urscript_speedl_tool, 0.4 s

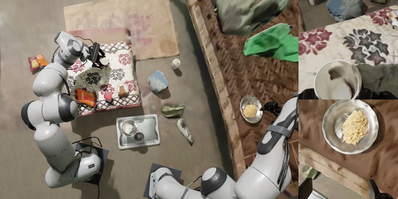R 736 795 38, 0 100 0, 67 0 -74, 85. L -130 1208 420, 69 71 -17, -23 0 -97, 49. Camera 1386, 15 98 14, 99 -15 0

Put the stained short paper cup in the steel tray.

speedl(in_tool([0.000, 0.000, 0.000, 0.00, 0.00, 0.00]), a=5) # right
rq_move(7) # right
speedl(in_tool([0.014, 0.000, -0.014, 0.00, 0.00, 0.00]), a=5) # left
rq_move(114) # left
